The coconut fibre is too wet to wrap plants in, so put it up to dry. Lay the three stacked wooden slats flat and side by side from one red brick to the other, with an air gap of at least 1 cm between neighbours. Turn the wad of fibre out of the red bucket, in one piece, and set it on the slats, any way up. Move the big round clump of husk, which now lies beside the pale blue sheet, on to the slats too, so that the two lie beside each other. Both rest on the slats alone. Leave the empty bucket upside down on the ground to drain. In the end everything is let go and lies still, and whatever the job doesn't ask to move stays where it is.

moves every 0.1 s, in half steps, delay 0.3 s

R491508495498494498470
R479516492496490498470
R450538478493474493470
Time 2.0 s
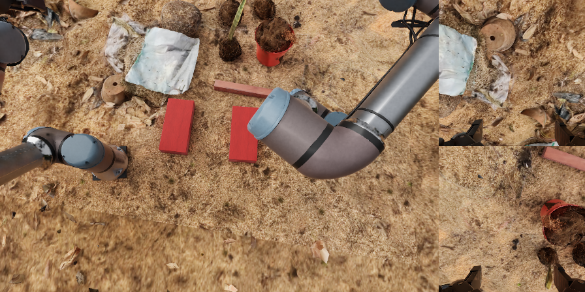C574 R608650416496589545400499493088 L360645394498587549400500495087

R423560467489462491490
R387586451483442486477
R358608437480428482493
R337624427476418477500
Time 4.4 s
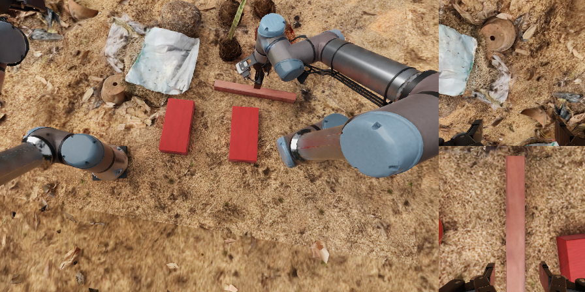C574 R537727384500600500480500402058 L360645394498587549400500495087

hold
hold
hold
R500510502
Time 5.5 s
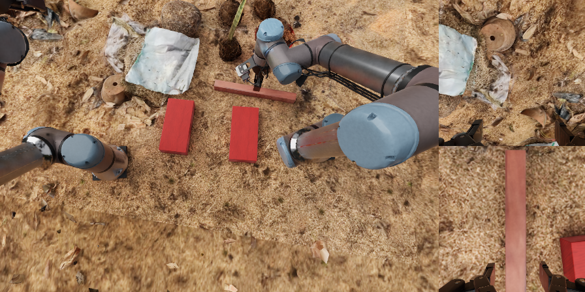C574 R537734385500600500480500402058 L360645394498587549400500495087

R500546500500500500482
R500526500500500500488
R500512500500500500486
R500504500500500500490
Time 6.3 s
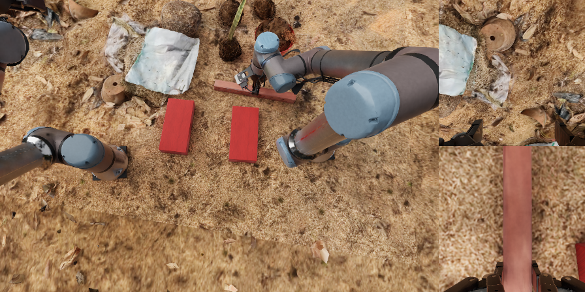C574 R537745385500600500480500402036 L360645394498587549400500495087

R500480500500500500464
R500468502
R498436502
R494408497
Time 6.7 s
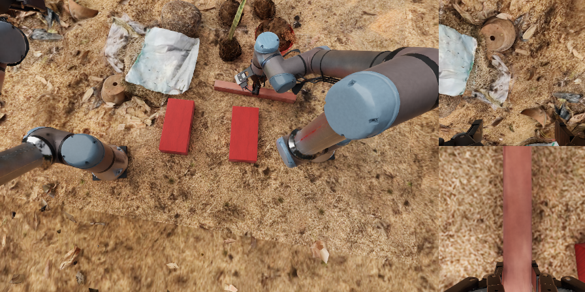C574 R537745384500600500480500402036 L360645394498587549400500495087

R480378482
R466356464
R433380422500498500490
R402410386
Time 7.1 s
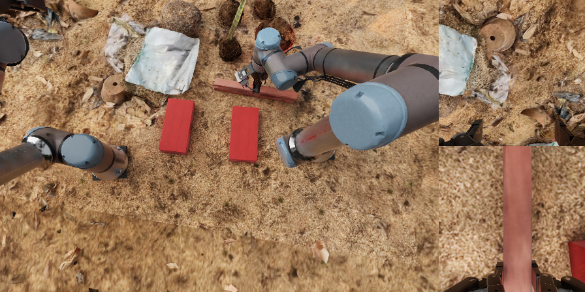C574 R537737384500600500480500402036 L360645394498587549400500495087

R376444355500496500490
R358468335502494500490
R349482324502494502490
R346490317502494502490
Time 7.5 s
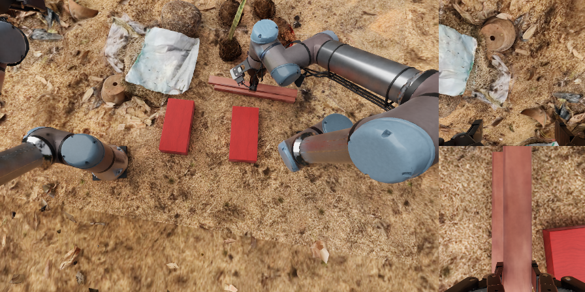C574 R528724374500600500481500402036 L360645394498587549400500495087

R344494315500494502490
R342496313
R348510319500494500490
R355524328
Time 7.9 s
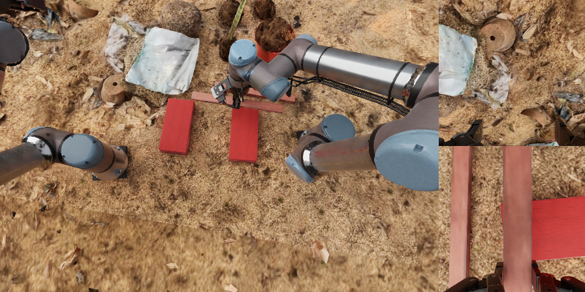C574 R510722353500600500483500401036 L360645394498587549400500495087

R383554362
R410578393
R440584429
R463580455
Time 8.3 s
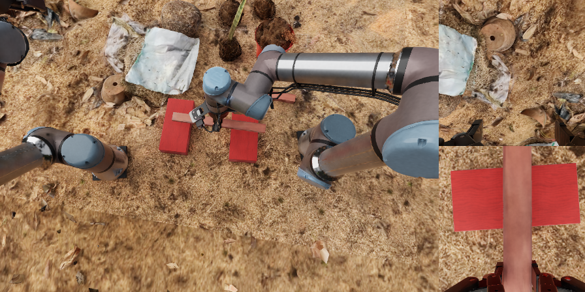C574 R492724332500600500486500401036 L360645394498587549400500495087

R479568475
R489558487
R495540493
R498526498
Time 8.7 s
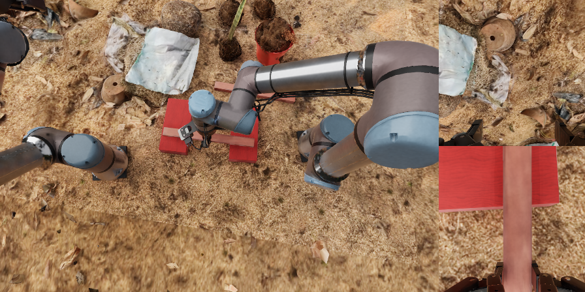C574 R486733325500600500486500401036 L360645394498587549400500495087

R498514498
R500508500
hold
hold
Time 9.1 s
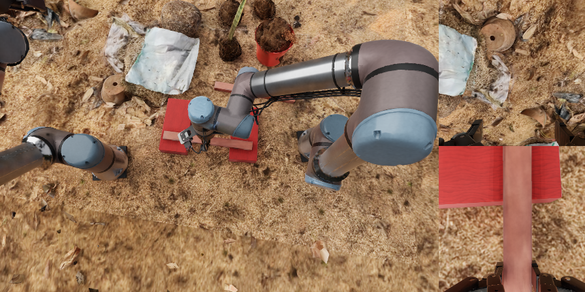C574 R485738323500600500486500401036 L360645394498587549400500495087

hold
hold
hold
R500500500500500500514
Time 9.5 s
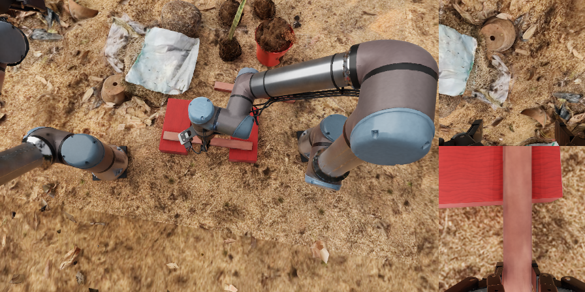C574 R485739323500600500486500401036 L360645394498587549400500495087

R500502500500500500508
R500500500500500500508
R500498500500500500508
R500484500500500500522
R500472500500500500512
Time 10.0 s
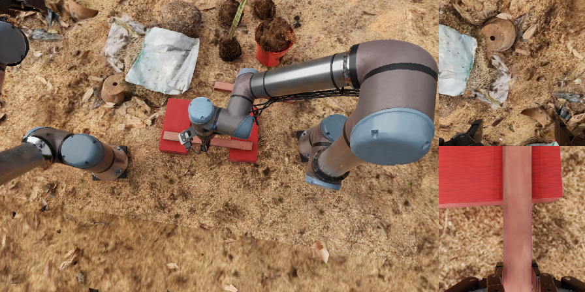C574 R485739323500600500486500401036 L360645394498587549400500495087

R504436504500500500514
R505402511500500502514
R531392542500500502509
R558392571
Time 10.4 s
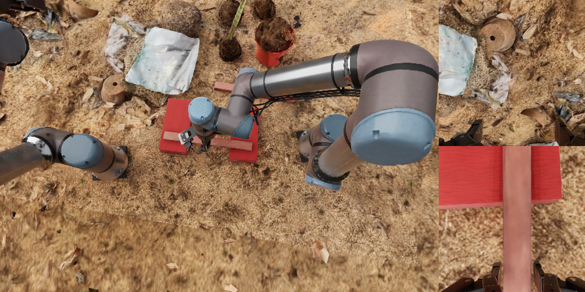C574 R485737323501600500486500401049 L360645394498587549400500495087

R592420609500502502500
R619448639500504500500
R641474659
R651488671500506500500
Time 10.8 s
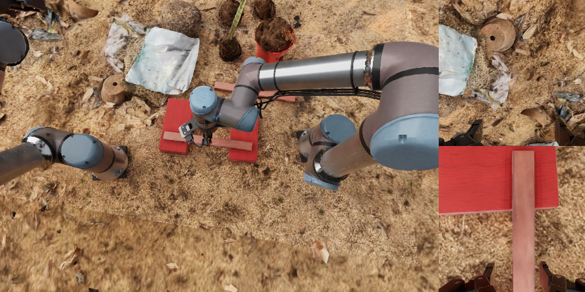C574 R489725329500600500486500401058 L360645394498587549400500495087

R657496677500506500500
R660500680500508500500
R660506680500506500500
R659512677500506500500
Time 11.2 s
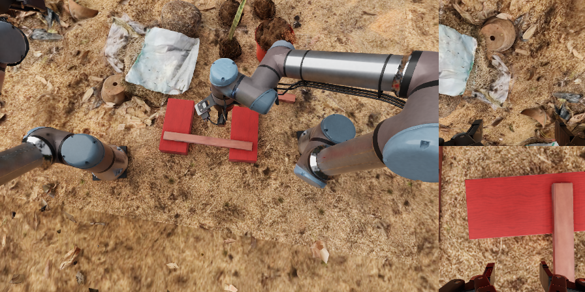C574 R506722349500600500484500401058 L360645394498587549400500495087

R641528657
R625542637
R595546604
R570546577
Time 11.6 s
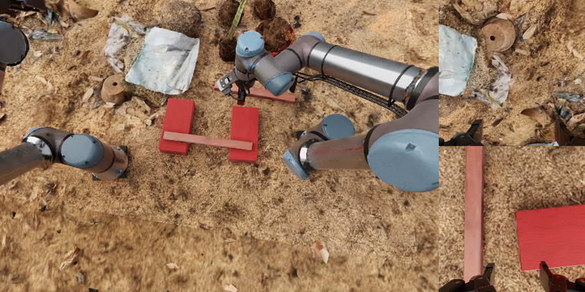C574 R524723371500600500481500402058 L360645394498587549400500495087

R545534547
R527522527
R515512514
R507506507
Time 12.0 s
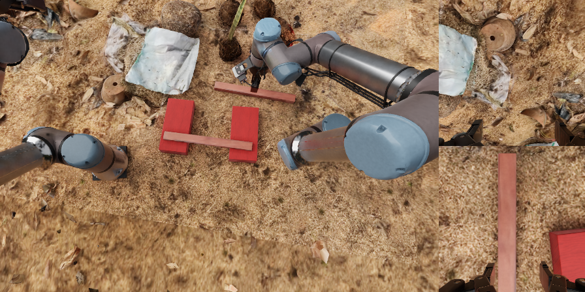C574 R535728383500600500480500402058 L360645394498587549400500495087

R504502502
hold
hold
hold
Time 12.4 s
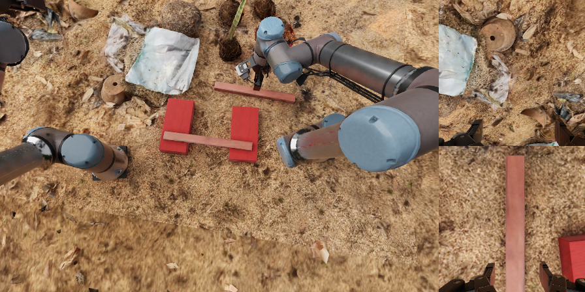C574 R537730384500600500480500402058 L360645394498587549400500495087

hold
R498514500
R498528498
R498558500
R498584500
R500596500500502500490
R500600498500502500490
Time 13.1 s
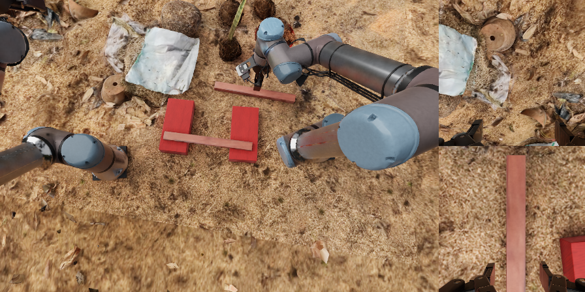C574 R537732385500600500481500402058 L360645394498587549400500495087

R500586498500502500483
R500572498500500500483
R500548498500500500482
R500528500500500500488
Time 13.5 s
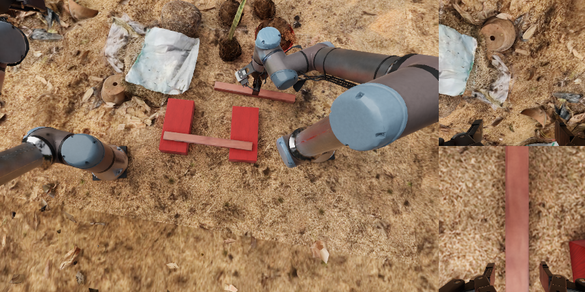C574 R537743385500600500480500402054 L360645394498587549400500495087

R500512500500500500485
R500504500500500500490
R500498500500500500481
R500496500500500500484
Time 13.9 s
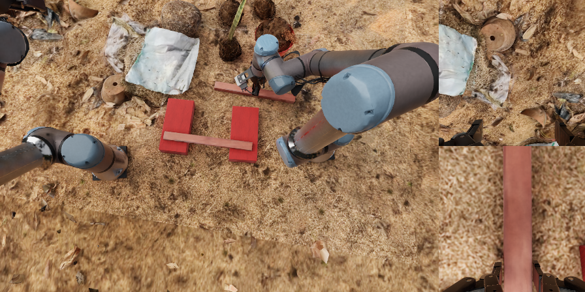C574 R537748384500600500480500402040 L360645394498587549400500495087

R500494500500500500464
R500492500500500500465
R498482502500500500465
R498472502
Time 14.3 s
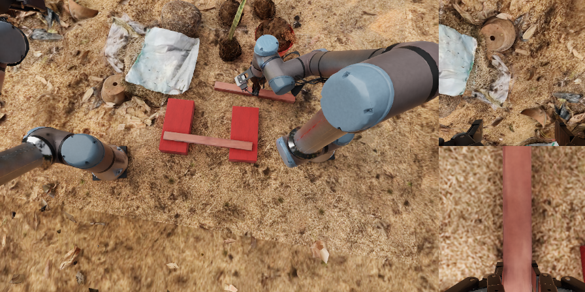C574 R537748384500600500480500402035 L360645394498587549400500495087

R496444502
R496418500
R487382492
R480354486
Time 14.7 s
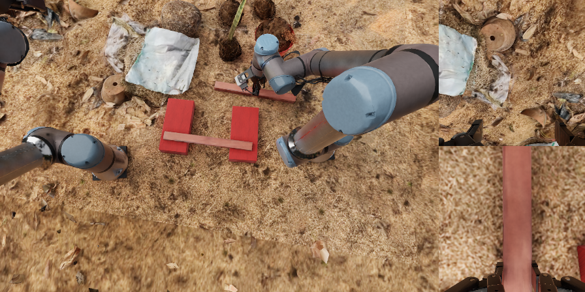C574 R537746384500600500480500402035 L360645394498587549400500495087

R447362454
R418378424502496500490
R385416394
R362446371502494500490
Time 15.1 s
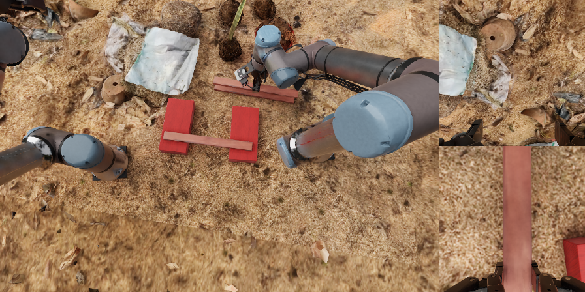C574 R536733383500600500480500402035 L360645394498587549400500495087

R345470357500494500490
R338484350500494500490
R335492346500494500490
R333496344500494502490
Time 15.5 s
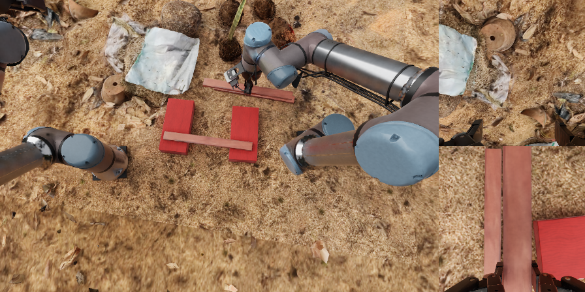C574 R522723370500600500482500402035 L360645394498587549400500495087

R342516353500494502490
R355536364
R386562392
R415580420
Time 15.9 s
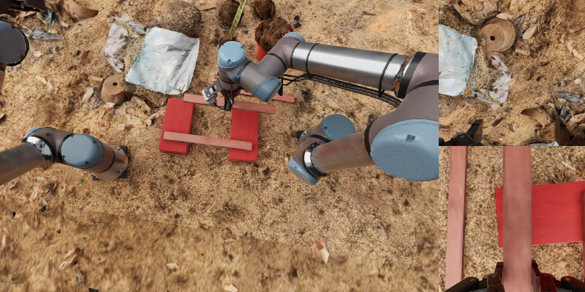C574 R502722352500600500484500401035 L360645394498587549400500495087

R444580447
R463576468
R480564482
R489556489
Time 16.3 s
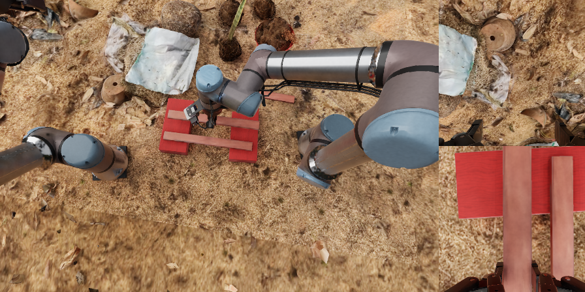C574 R489730340500600500486500401035 L360645394498587549400500495087

R495538493
R496524496
R498514496
R498508498
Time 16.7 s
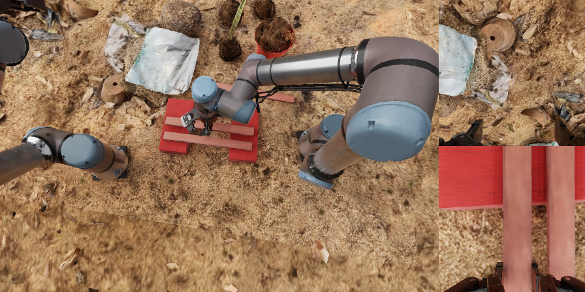C574 R487737338500600500486500401035 L360645394498587549400500495087

R498504498
hold
hold
hold
